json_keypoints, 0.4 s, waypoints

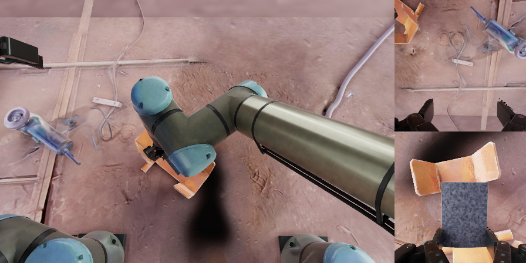R 306 99 100, 0 0 -100, -64 77 0, 61. L 369 362 420, 45 1 -89, -2 100 0, 87. Camera 76 8 766, 40 1 -92, 1 -100 -1
{"right": {"points": [306.7, 98.7, 219.8, 332.3, 68.2, 99.7, 280.7, 130.1, 100.0]}, "left": {"points": [314.7, 361.3, 526.8, 367.9, 415.9, 419.7, 370.1, 308.6, 419.8]}}

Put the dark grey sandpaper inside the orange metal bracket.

{"right": {"points": [287.1, 89.0, 176.4, 314.3, 68.3, 56.5, 260.3, 109.0, 56.3]}}
